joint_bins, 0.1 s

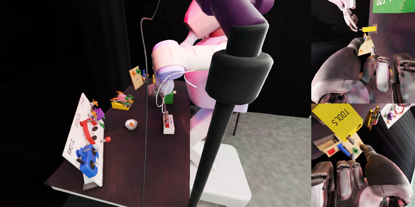R joints 155 -70 -112 103 -15 -40 33, 420 -414 153, 56 59 -58, -69 72 5, 30, tips -52 -69 199, -48 -108 199, -28 -75 101, -8 -76 93, 11 -84 84. L joints 103 -24 -43 107 10 -36 10, 369 -92 139, -14 -93 -33, 71 14 -69, 34, tips -49 74 196, -47 116 195, -28 79 96, -7 80 91, 13 87 82. Camera 236 816 597, 12 -82 -55, -99 -15 0

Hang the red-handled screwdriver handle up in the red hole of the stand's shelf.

127 122 130 126 125 126 131 79 128 128 128 128 128 128 128 128 128 128 128 128 128 128 128 128 128 128 129 128 128 128 93 128 128 128 128 128 128 128 128 128 128 128 128 128 128 128
